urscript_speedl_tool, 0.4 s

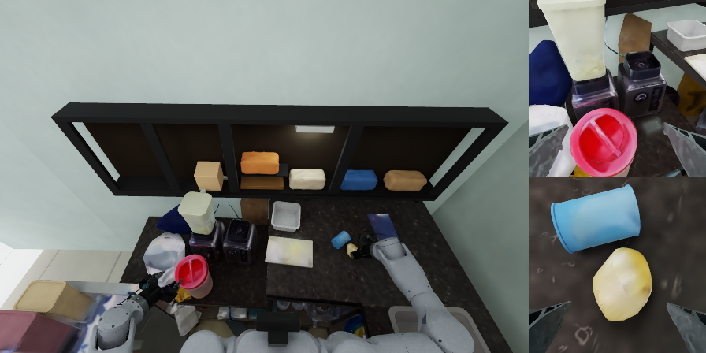R 483 1071 477, -14 91 39, 95 0 32, 82. L -376 930 303, 28 56 78, 93 3 -36, 83. Camera 2000, 0 73 68, 100 0 0

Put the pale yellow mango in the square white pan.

speedl(in_tool([0.001, 0.001, 0.046, -0.21, 0.00, 0.48]), a=5) # right
rq_move(0) # right
speedl(in_tool([0.000, 0.000, 0.000, 0.00, 0.00, 0.00]), a=5) # left
rq_move(0) # left
